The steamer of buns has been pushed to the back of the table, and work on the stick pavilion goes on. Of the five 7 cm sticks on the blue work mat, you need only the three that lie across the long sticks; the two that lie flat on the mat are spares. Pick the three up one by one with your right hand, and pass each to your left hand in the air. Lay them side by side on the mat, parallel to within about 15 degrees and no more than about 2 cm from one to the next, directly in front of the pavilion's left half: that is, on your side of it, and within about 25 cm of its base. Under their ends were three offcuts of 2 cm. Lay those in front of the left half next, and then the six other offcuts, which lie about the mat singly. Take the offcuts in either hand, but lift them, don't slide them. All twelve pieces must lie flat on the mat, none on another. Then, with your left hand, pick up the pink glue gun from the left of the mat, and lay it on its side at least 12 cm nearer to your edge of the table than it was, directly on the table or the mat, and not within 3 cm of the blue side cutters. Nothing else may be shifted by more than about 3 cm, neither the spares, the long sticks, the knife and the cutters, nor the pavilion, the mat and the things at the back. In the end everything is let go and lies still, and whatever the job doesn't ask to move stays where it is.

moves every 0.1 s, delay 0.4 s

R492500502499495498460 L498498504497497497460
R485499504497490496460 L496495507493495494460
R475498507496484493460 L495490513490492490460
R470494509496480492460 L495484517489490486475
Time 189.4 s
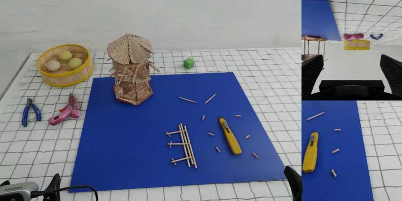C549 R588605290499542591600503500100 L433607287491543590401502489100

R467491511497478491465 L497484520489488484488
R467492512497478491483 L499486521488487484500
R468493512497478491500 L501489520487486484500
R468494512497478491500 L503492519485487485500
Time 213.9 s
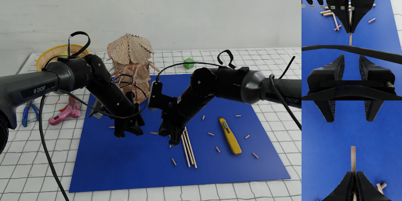C549 R507619323461592503514503599003 L493616324547588492486498401025

L512506501
L511507501
L511509501
L511510500
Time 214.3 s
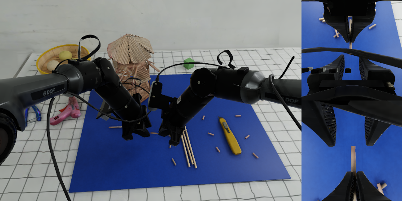C549 R507619323461592503514502599003 L497617324548588492486498401025

L509509500
L507507499
L506506499
L506506499
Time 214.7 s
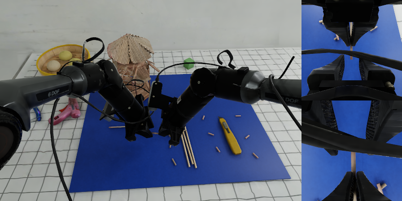C549 R507619323461592503514502599003 L498618324548587492486499401025

L506505499
L505505499
L504504499
L502503499
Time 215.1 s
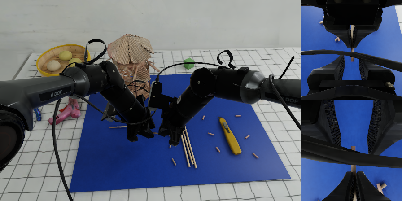C549 R507619323461592503514502599003 L499619324548587493487499401025

hold
L500500500500500500476
L500500500500500500476
L500500500500500500490
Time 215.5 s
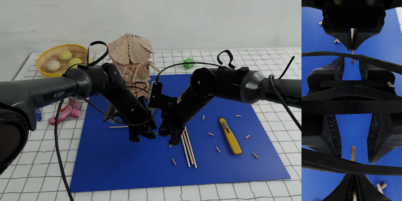C549 R507619323461592503514502599003 L500620324549587493487499401025

hold
hold
hold
hold
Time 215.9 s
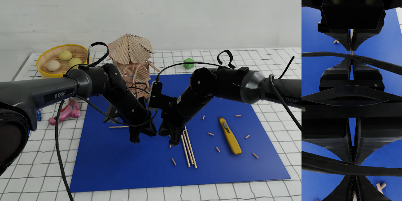C549 R507619323461592503514502599003 L500621324549587492487498401002

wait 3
R500500500500500500518
R500500500500500500518
R500500499500500500511
R500500500
hold
hold
R506497500500498499500
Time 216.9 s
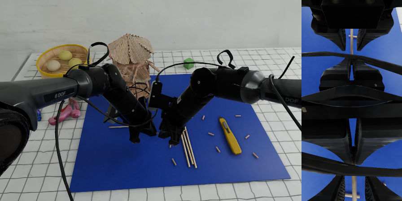C549 R507619323461592503514502599019 L500621324549587492487499401002

R512493500
R520498507500491500500 L492500502500499500499
R528502514501485500500 L483500505500498501499
R530508519501481501500 L472501508500496501499
R526514520500479501500 L463501511501495501499
R522515519500482501500 L458501510501495501499
R518514515499484501500 L458500510501496501499
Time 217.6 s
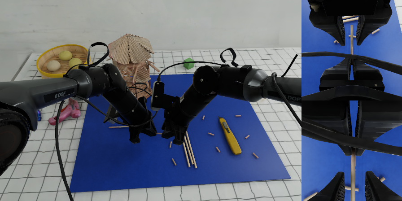C549 R511619324462593501508502600019 L500621324549587492488498401002

R510508508499490502500 L458500510500496501499
R504503504499495502500 L458500509500496502499
R501499501 L459502507500496502499
L462504506500497502499
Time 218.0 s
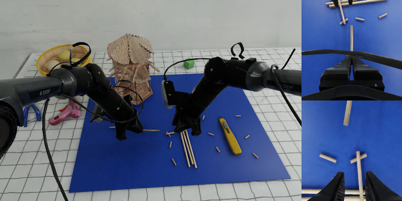C549 R519623330463593493487502599019 L489622328548587496495499400002

L471504503
L477507502499500502499
L481511500
L483513500499500501499
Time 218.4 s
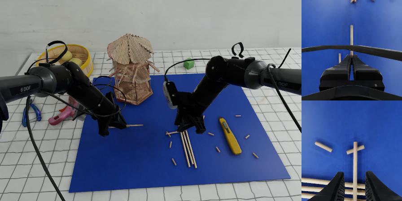C549 R521625331463593490480502598019 L475623333548588501503499400002

L485512500
L487510500
L492507500
L495507500
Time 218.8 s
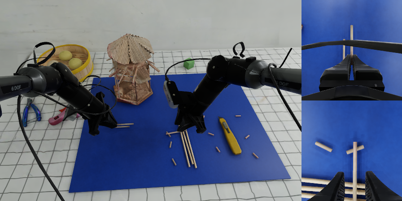C549 R521625332462592490480503598019 L469625334547588502505499400002

L497508500
L497510500
L497511500
L497508500
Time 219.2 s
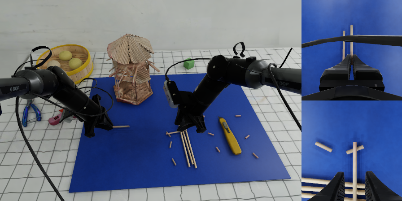C549 R521625332462592490481503598019 L466627334547588501504499400002

L497504500
L498502500
L498501500
L498502499
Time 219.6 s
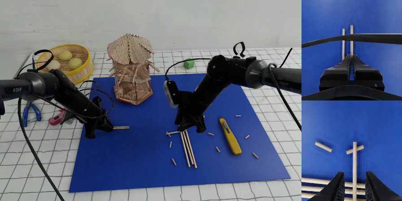C549 R521625332462592490481503598019 L466630334547588501504499400002

L498501499
L498501499
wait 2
L500500500500500501514
L500500500500500500509
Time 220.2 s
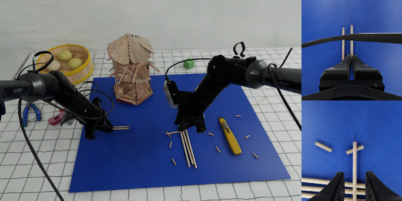C549 R521625332462592490481503598019 L466630334547588501504499400002

hold
hold
hold
hold
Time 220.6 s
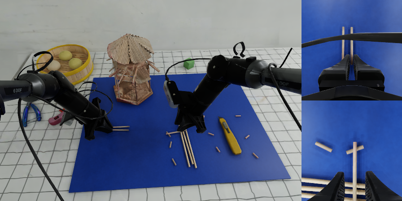C549 R521625332462592490481503598019 L465631334547588501504499400009

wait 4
R496508499500501500500 L497497500
R492515498 L495493500
R493519498 L490486498
R494521498 L486478497
R496515498 L485474494500503501519
R497509499 L487474492501505501519
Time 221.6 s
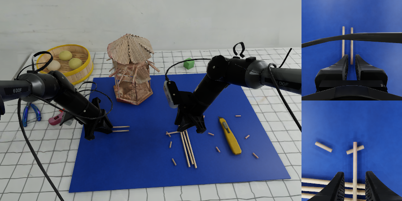C549 R521625332462592489481503598019 L465631334547588501505499400011

R497504499 L491480491501505501510
R497503499 L495485492501505501500
R498503499 L497490495501504501500
R498502499 L498494497501503501500
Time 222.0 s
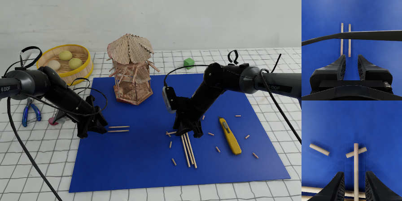C549 R520630331462592489482504598019 L461626332548588500504498400025

R498502499 L498496498
L497496498
R499500500501501500481 L497496498
R500500500500501500481 L498496498
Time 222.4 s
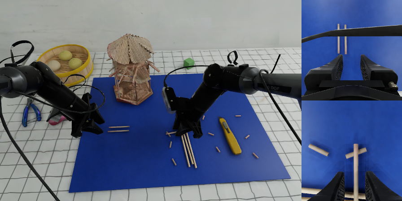C549 R520631331462592489482504598019 L460622331548588499502498400030

R500499500500501500494 L499497498
L499499499
hold
hold
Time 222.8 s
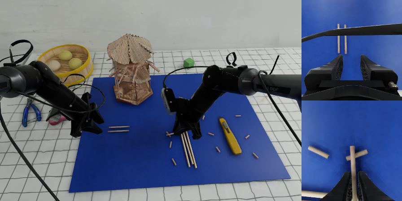C549 R520631331462592490482503598004 L460621330548588499501499400030

R500493500
R500487500
R500485500
R500483501
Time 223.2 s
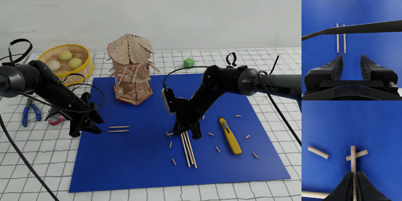C549 R520631331462592490482503598003 L460621330547588499500499400030

R501483500
R501484500
R501485500
R501485500
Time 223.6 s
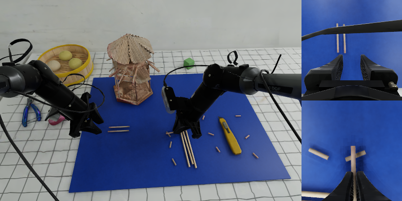C549 R519630331461592491484503599003 L460621330547588499500499400030

R501485500
R501488500
R501491500
R502493500
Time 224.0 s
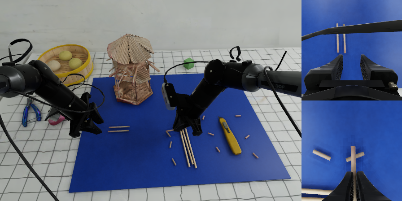C549 R519626331461592491484503599003 L460621330547588499500499400030

R502493501
R501495501
R501497500
hold
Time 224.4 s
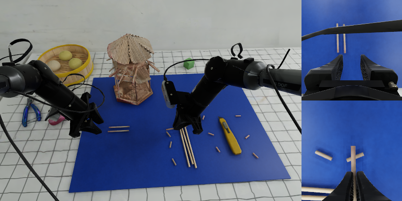C549 R519624331461592491484503599003 L460621330547588499500499400030

hold
hold
hold
R496499497500503500498 L509498499500501500494
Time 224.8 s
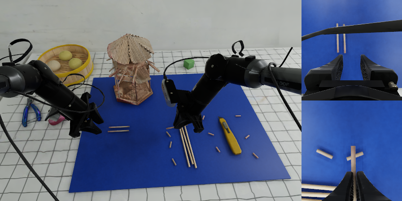C549 R519623331462592491482503598003 L460621330547588499500499400030

R491498494500507500498 L519496497500502500494
R483496489500512500498 L531493496500503500500
R477496486501517500498 L540491494500503499500
R474495486501519500498 L544490495500503499500
R474495487501520500498 L545490495500502499500
R480496492501516501498 L546490496501502499500
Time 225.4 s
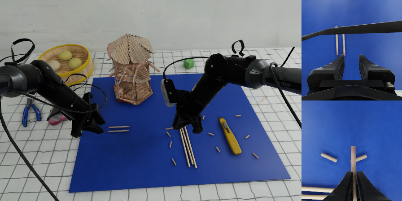C549 R518622329462592491486504599003 L462621329547588498498499400025

R486498495502512501498 L547490496501502498500
R493500499502507500498 L546492497501502498500
R497501502502504500498 L542494497
R499501503 L533497498500500498500
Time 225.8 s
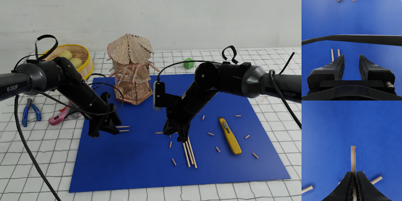C549 R510619323462592498505504600003 L476618327547588494492498400025

R499501503 L528503498
R499501503 L525507499
R499501503 L523508499499499499500
R499501502 L520507500
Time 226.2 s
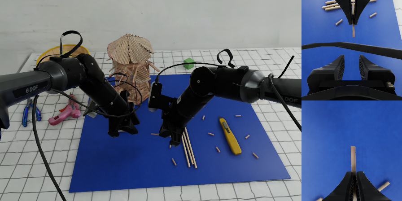C549 R507619322462593501513504599003 L489615325547588493487499401025

L517506500
L514504500
L512505500
L511507501
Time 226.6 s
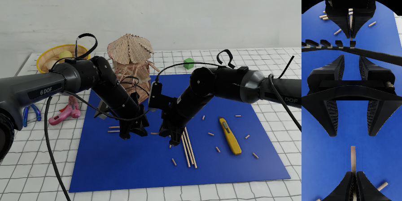C549 R507619323462593502514503599003 L495617324547588492486498401025

L511509501
L510509500
L509507500
L507505499
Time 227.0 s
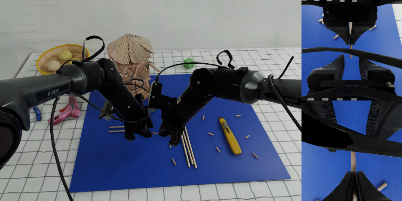C549 R507619323462592503514503599003 L498618324547588492486498401025

L506504498
L505503498
L505503498
L505504498
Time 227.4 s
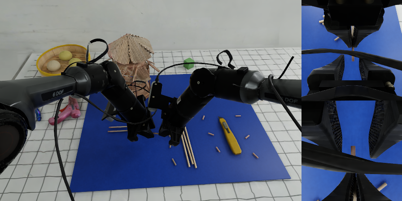C549 R507619323462592503514503599003 L499620324547588492486499401025

L504504498
L502503498
L501502499499500499476
L500501499499500499476
L500500500500500500490
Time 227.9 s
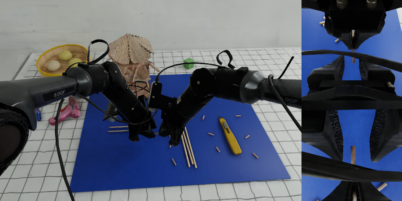C549 R507619323462592503514503599003 L500620324548588493487499401025

hold
hold
hold
hold
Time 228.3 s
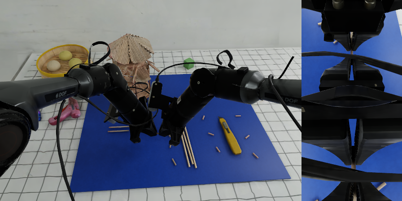C549 R507619323462592503514502599003 L501620324548587492487498401002

hold
hold
hold
R500500500500500500518
R499500500500500500518
R500500500500500500511
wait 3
R506496501500503499500
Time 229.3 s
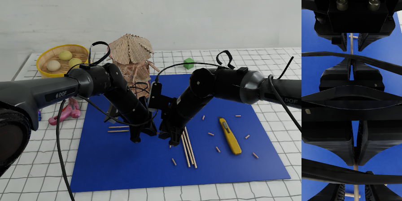C549 R507619323462592503514502599019 L501621324548587492487498401002

R510492500500505499500
R512494502499512497500 L491501501500499500499
R512500505498517494500 L483501503500498500499
R510505507497521493500 L471502504500496501499
R508507507497523493500 L463501506501495501499
R504508508497523493500 L460500507501495501499
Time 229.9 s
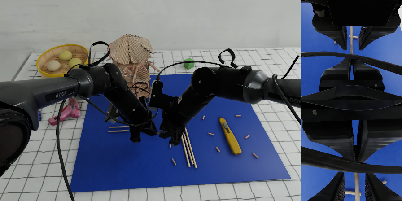C549 R508617323462592505517502599019 L501621324548587492487498401002

R503510509497523493500 L459501507501496501499
R503513508496523493500 L459501507501496501499
R504515507495523492500 L459502505501496501499
R504514506494522493500 L460503503500496501499
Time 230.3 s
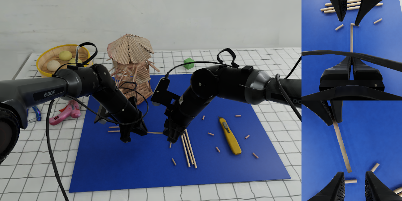C549 R511618325471595511542502591019 L490622326548588495494497400002

R504513506494521493500 L463504502500497501499
R504511504496516495500 L473504500
R504510503496513495500 L480507499500499500499
R503510503496511496500 L484509498
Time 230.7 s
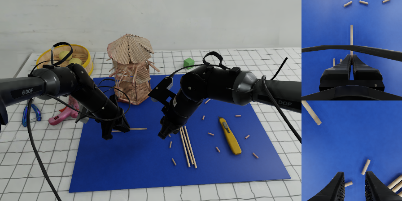C549 R511621328481597514564501577019 L477623329547588499501499400002

R503509503496510496500 L486511498
R503509502497509496500 L488511500500499500499
R503508502497508496500 L491510500
R502507501498505497500 L495507500
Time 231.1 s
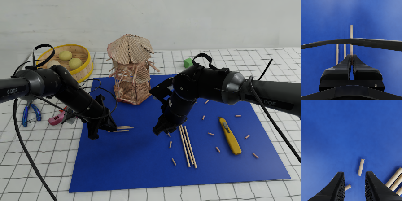C549 R512622329487598513576501565019 L469624330546589501503499400002

R503507501498505497500 L498507499
R503507501498506497500 L499509499
R503508502497507497500 L500510499
R503508502497507497500 L500511499
